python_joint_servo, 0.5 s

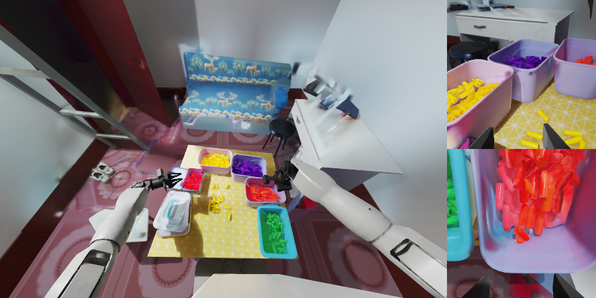R joints -21 -44 45 94 38 -33 79, 499 -249 242, 0 1 -100, 100 0 0, 44. L joints 9 35 -15 -56 35 -27 75, 554 317 254, 37 -92 -9, -93 -37 -1, 34. Torso joints -268. Base. Camera 159 61 1003, 63 0 -78, 0 -100 0
right.servo_j([-0.366, -0.768, 0.778, 1.636, 0.664, -0.579, 1.383])
right.gripper.move(0.044)
left.servo_j([0.156, 0.605, -0.261, -0.973, 0.614, -0.466, 1.307])
left.gripper.move(0.034)
torso.move(-0.268)
base.move(0.000, 0.000, 0.000)

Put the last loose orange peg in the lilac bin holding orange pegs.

finish()
